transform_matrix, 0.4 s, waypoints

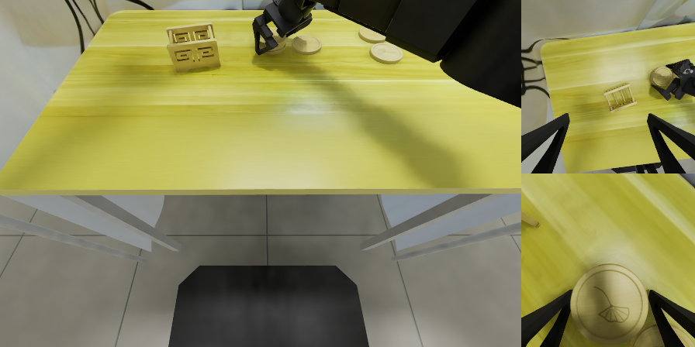R 769 -4 14, 34 37 -86, 75 -67 0, 96. L 741 221 272, 31 -5 -95, -13 -99 1, 99. Base. Camera 217 25 310, 49 0 -87, 0 -100 0
right matrix: 0.574 0.746 0.337 0.769 0.646 -0.665 0.374 -0.004 0.503 0.003 -0.864 0.014; gripper: 0.096
left matrix: 0.941 -0.131 0.313 0.741 -0.122 -0.991 -0.047 0.221 0.316 0.006 -0.949 0.272; gripper: 0.099
base: 0.000 0.000 0.000

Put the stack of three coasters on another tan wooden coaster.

right matrix: 0.572 0.749 0.334 0.768 0.650 -0.663 0.371 -0.003 0.499 0.005 -0.866 0.011; gripper: 0.063
left matrix: 0.941 -0.131 0.313 0.741 -0.122 -0.991 -0.048 0.221 0.316 0.007 -0.949 0.272
